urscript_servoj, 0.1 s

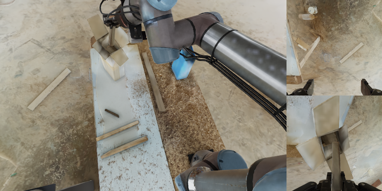R joints 104 -87 102 -147 -80 10, 584 -41 368, 61 34 -72, -24 94 24, 18. L joints 72 -126 113 -104 -82 -16, 378 432 433, 47 -1 -88, 0 100 -1, 88. Camera 73 -13 773, 41 -17 -89, -21 -97 9
servoj([1.8204, -1.5199, 1.7800, -2.5716, -1.3880, 0.1757]) # right
rq_move(202) # right
servoj([1.2485, -2.1974, 1.9635, -1.8071, -1.4305, -0.2830]) # left
rq_move(0) # left

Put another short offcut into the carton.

servoj([1.9132, -1.3982, 1.7106, -2.7380, -1.4741, -0.0570]) # right
rq_move(255) # right
